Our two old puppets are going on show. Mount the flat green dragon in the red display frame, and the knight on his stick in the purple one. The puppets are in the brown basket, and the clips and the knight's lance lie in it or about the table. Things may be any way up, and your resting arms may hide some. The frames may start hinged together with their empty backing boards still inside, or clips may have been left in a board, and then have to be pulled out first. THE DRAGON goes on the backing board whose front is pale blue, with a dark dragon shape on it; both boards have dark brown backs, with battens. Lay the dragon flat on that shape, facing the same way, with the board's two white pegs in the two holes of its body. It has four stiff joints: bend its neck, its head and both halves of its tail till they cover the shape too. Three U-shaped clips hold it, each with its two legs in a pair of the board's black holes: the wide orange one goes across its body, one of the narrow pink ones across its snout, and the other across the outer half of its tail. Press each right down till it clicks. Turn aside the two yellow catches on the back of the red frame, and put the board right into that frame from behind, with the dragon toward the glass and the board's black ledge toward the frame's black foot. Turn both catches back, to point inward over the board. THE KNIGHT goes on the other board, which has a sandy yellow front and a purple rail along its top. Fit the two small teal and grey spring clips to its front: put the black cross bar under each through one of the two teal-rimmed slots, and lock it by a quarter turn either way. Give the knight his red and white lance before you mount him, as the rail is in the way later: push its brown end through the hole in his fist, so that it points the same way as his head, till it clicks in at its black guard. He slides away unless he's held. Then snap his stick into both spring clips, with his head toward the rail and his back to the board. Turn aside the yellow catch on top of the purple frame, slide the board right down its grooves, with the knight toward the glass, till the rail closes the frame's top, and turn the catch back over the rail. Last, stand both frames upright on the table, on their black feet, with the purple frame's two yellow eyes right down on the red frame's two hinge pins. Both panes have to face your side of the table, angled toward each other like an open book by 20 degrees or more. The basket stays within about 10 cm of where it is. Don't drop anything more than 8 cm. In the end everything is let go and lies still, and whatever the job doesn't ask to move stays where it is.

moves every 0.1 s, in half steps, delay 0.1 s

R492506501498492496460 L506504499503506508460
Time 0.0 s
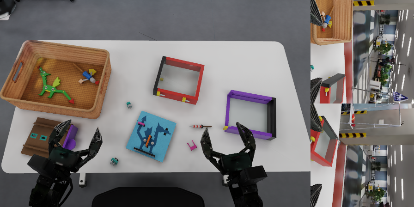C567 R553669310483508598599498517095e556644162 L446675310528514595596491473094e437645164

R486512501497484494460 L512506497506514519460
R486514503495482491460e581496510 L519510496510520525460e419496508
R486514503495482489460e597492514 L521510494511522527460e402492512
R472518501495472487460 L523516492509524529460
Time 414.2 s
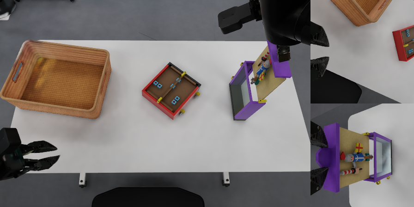C567 R590632345550587499502500600040e585551270 L425681281550582529551499414021e370598186

hold
hold
hold
R500510500
R500522500
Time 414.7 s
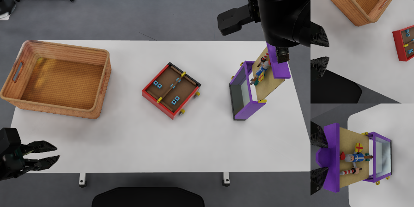C567 R590633345550587499502500600040e585552271 L425681281550582529551499414021e370598186

R500540500
R500550500
R500558500
R498562500
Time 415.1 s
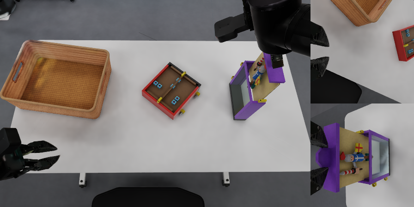C567 R590641345550587500502499600040e585556273 L425681281550582529551499414021e370598186

R498564498
R498564498
R498562500
R498556500
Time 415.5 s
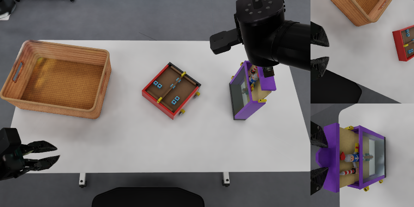C567 R590654345550587500502499600040e585562276 L425681281550582529551499414021e370598186

R498540500
R498532500
R498528500
R498526500e506522505
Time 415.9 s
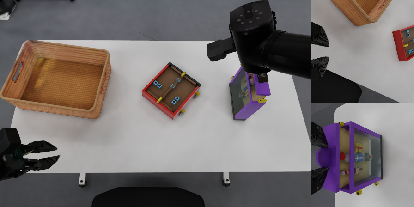C567 R590662345550587499502500600040e584567278 L425681281550582529551499414021e370598186

R498520500e506518503
R500518500
R500512500
R500512500
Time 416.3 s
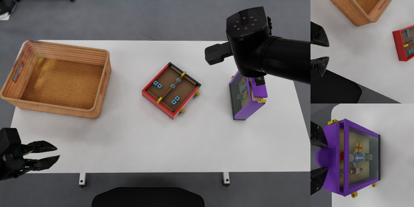C567 R590666345550587499502500600040e584570278 L425681281550582529551499414021e370598186

R500514500
R500516500
R500510500
hold
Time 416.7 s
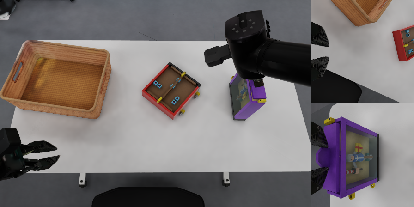C567 R590669345550587499502500600040e584572279 L425681281550582529551499414021e370598186

hold
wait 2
R500504502
R500508500
R500512500
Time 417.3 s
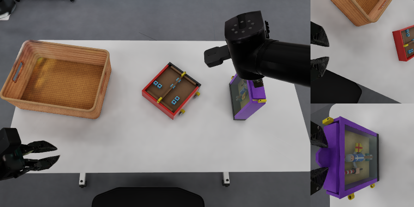C567 R590669345550587499502500600040e584572279 L425681281550582529551499414021e370598186

R500512500
R500508500
hold
hold
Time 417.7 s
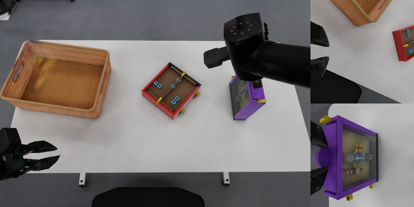C567 R590671345550587499502500600040e584573279 L425681281550582529551499414021e370598186

hold
R500500500
R502498502
R502498502500500500518
R502498500500500500518
R500498500500500500516
R500498500500500500507
hold
